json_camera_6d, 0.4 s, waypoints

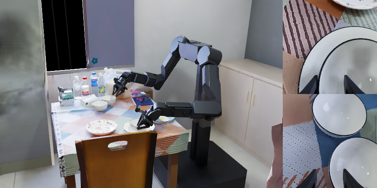R -200 4 2020, -53 83 -16, -75 -38 54, 33. L -15 196 1597, -67 64 37, 0 -50 87, 32. Camera 796, 0 -94 -34
{"right": {"position": [-0.200, 0.004, 2.020], "rotation": [-0.389, -0.407, -0.826, -0.753, -0.376, 0.540], "gripper": 0.033}, "left": {"position": [-0.015, 0.196, 1.597], "rotation": [-0.741, -0.584, -0.331, 0.003, -0.496, 0.869], "gripper": 0.032}}

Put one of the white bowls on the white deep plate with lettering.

{"right": {"position": [-0.200, 0.004, 2.021], "rotation": [-0.394, -0.399, -0.828, -0.750, -0.381, 0.541], "gripper": 0.033}, "left": {"position": [-0.009, 0.174, 1.588], "rotation": [-0.743, -0.577, -0.338, -0.001, -0.504, 0.864], "gripper": 0.033}}
